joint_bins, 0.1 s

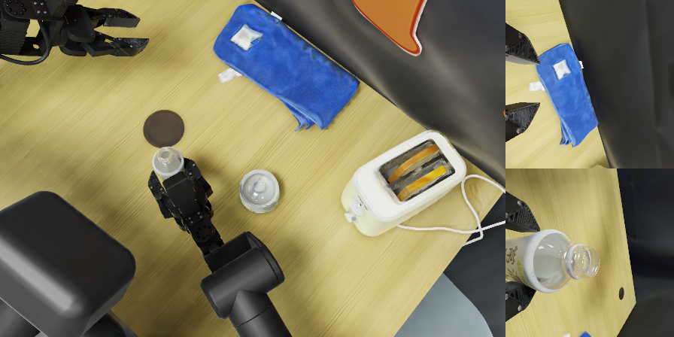R joints -25 -37 61 -130 -37 43 -2, 309 138 143, 28 82 -50, 95 -32 -1, 57. L joints -73 105 -79 -132 89 26 4, 446 329 293, 74 -33 -59, -42 -91 0, 48. Camera 161 -218 1197, 23 21 -95, 66 -75 0

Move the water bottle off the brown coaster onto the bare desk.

129 126 129 128 130 125 129 120 128 128 128 128 128 128 128 113
